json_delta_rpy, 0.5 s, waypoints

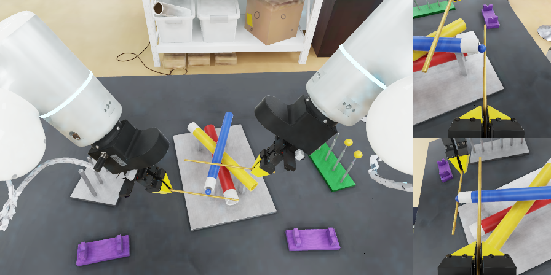R 505 -82 123, -9 53 -85, 96 -19 -22, 3. L 492 108 87, -10 -49 -86, -98 20 0, 4. Camera 183 23 592, 66 -1 -75, -2 -100 -1

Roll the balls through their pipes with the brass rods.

{"right": {"position": {"x": 75.6, "y": -20.9, "z": -2.5}, "rotation": {"roll": -0.7, "pitch": -4.7, "yaw": -0.6}, "grip": 0.00}, "left": {"position": {"x": 0.2, "y": 0.0, "z": 0.0}, "rotation": {"roll": 0.1, "pitch": 0.0, "yaw": 0.0}, "grip": 0.00}}
